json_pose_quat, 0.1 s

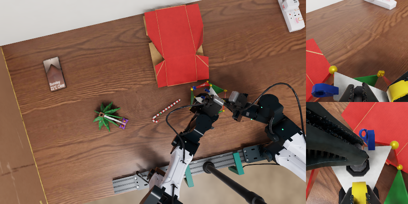R 256 -79 170, 55 66 -50, 77 -64 0, 10. L 277 -42 177, 63 -70 -34, -74 -67 2, 8. Camera 209 220 1043, 12 -3 -99, -23 -97 0
{"right": {"position": [0.256, -0.079, 0.170], "rotation": [0.212, -0.785, -0.369, -0.451], "gripper": 0.010}, "left": {"position": [0.277, -0.042, 0.177], "rotation": [0.242, 0.751, -0.325, 0.522], "gripper": 0.008}}

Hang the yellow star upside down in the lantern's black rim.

{"right": {"rotation": [0.213, -0.783, -0.371, -0.452], "gripper": 0.000}, "left": {"position": [0.272, -0.048, 0.176], "rotation": [0.252, 0.747, -0.327, 0.520], "gripper": 0.000}}
